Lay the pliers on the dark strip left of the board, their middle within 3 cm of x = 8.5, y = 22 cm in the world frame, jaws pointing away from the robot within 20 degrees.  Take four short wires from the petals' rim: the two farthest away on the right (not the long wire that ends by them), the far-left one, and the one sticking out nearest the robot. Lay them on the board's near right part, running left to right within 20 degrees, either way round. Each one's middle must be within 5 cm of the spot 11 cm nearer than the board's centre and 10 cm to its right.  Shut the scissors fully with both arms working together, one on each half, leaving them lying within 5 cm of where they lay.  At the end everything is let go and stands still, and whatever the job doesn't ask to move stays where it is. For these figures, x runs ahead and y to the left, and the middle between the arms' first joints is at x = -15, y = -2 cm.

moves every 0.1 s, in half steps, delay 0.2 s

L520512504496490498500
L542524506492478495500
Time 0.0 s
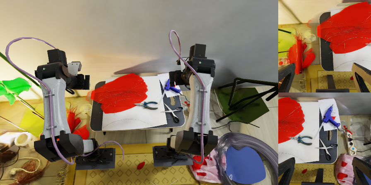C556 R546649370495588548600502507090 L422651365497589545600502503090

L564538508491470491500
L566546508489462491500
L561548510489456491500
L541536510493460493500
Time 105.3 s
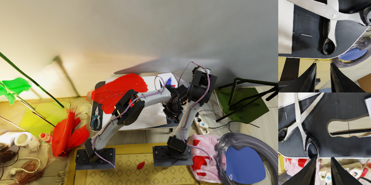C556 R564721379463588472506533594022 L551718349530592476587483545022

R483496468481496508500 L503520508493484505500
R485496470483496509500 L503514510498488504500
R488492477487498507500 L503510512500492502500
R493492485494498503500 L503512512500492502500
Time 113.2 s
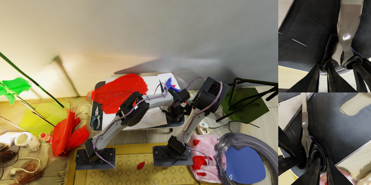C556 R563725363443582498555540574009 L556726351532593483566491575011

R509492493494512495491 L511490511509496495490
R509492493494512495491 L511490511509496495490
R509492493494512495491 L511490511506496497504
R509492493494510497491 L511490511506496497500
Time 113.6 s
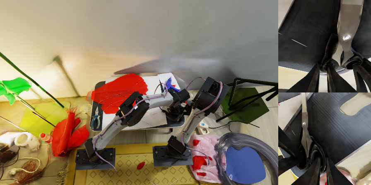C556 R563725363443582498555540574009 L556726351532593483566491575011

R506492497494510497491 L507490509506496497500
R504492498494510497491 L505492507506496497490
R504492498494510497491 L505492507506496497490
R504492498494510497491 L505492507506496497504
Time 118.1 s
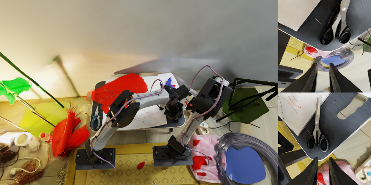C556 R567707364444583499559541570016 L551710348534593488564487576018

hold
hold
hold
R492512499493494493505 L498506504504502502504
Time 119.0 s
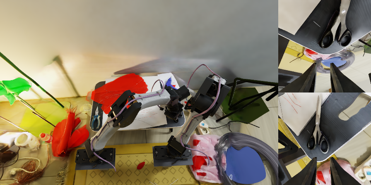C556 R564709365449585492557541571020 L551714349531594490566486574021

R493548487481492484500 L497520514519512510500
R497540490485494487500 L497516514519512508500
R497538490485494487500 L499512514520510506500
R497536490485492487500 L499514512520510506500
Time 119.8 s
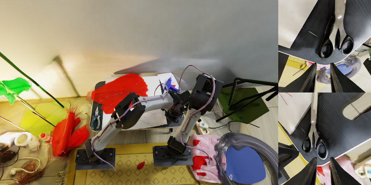C556 R561717365458588479556544571020 L551719349524597499573483566021

R501520490493496493500 L495506510510506503500
R499518490493498493500 L497500510508504503500
R499516490492498495500 L497500508508504501500
R499516490492498495500 L497500508506502501500
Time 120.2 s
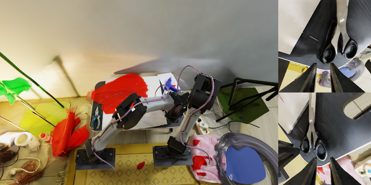C556 R561718365460589477556544570020 L551721350522598501575483564021

R499514490494496497500 L497500506
R499510492
R500506496 L496500500
R500502500 L496500498
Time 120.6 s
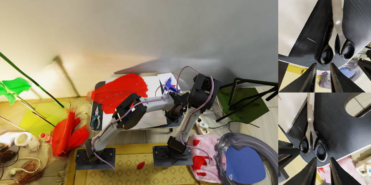C556 R561720364462589474556545570020 L551721351522598503575481563021

hold
L500496498
L500496498
L502494500
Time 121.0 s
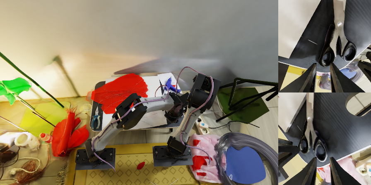C556 R561720364462589474556545570020 L550721351521598503576482563021

L502494500
L502494500
L502494500
L502494500
L502494500
L502494500
L502494500
L502494500
L502494500
L502494500
L502494500
L502494500
R496504500 L500496500500504500500
R492508497500496500500 L500496498
R492512497 L500500498
R496516500 L500506498
R502518502 L500512498
R504518502 L500516498
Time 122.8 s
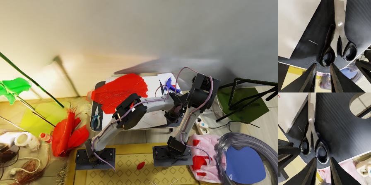C556 R560721363462588472555546570020 L550722350521598503576482562021

R502518500 L500522498
R502518500 L498526498
R504520502 L496530498
R504520502 L496532498
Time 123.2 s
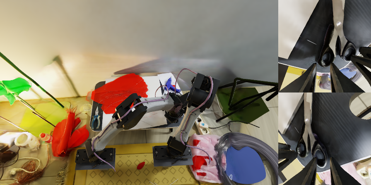C556 R560724363462588472555546570020 L551722351522598503576481562021

R504514502 L496532496
R504512502 L496530496
R504512502 L494528495
R504512502 L494528495
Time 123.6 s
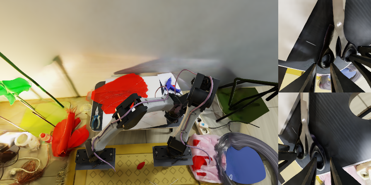C556 R560725363462588472555546570020 L551723351523597504576480562021

R504512502 L492528495498504504500
R504512502 L494526495
R504512502 L494524495
R504512502 L496520498
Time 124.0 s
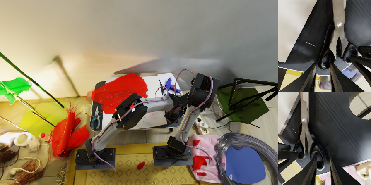C556 R560725363462588472555546570020 L551724351522597504577480561021

R504512502 L496518498
R504512502 L496516498
R504512502 L496510498
R504512502
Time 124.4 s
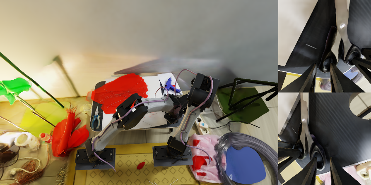C556 R560725363462588472555546570020 L550726350521598503577481561021

R504512502
R504512502
R502512500502500498490 L498500500500500500492
R500512498502500498490 L498500500500500500492
R500510496502500498489 L498500500500500500489
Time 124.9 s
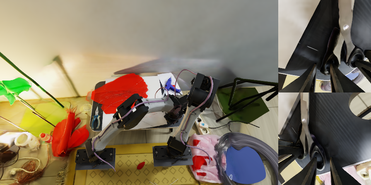C556 R560725363462588472555545570016 L550726350521598503577481561018

R500508498502500498495 L500498500500500500493
R502508500 L500498500500500500495
R502508500
R502508500
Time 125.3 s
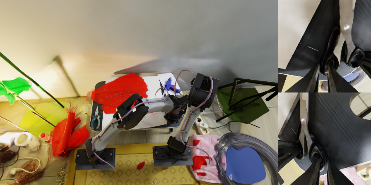C556 R560725363462588472554546570010 L550726350521598503577481561013

R502508500
R502508500
R502508500
R502508500
R502508500
R502508500
R502508500
R502508500
R502502500504500500490 L500484500502500502490
R502496500 L500472500504500504490
R502494500506500503490 L500468500504500504490
R506492497506504503490 L506470499506498505490
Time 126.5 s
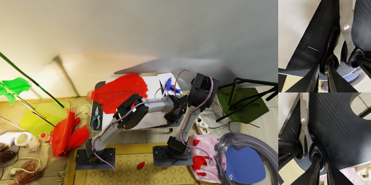C556 R560725362461588472554546571010 L550726350520598503577482561012

R512490497508506501490 L516472499508496501490
R512490495508510499490 L524478502510494499490
R515488493508514497491 L530484505510490497490
R514488499509512495491 L527484510511490495490
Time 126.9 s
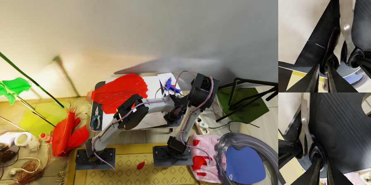C556 R558725360458586471552549570010 L549725348516599501578487561012

R512488501509514495491 L527486514509490493490
R510488501509516495491 L525486516509488493490
R508492501507518493491 L527490516507488493490
R508494503505516492491 L527492516507488491490
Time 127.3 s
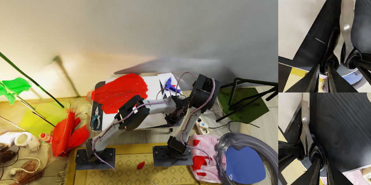C556 R559725358457587474556548568010 L550725347515599503576486563012

R508494505505512492491 L524492518507490493490
R508494505505510494491 L521492516507492493490
R507494507505510494491 L521492516507492493490
R507492507503510494491 L521490516507492493490
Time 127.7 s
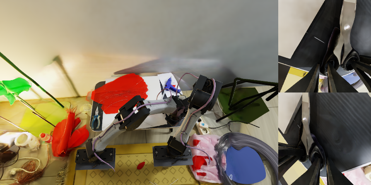C556 R559725358457587476557547567010 L550726347515599503576486564012

R507492507503510494491 L521490516507492493490
R507492507503510494491 L521490516507492493490
R506494505502510496491 L519492514505494492490
R504494502502508498491 L517490510505496492490
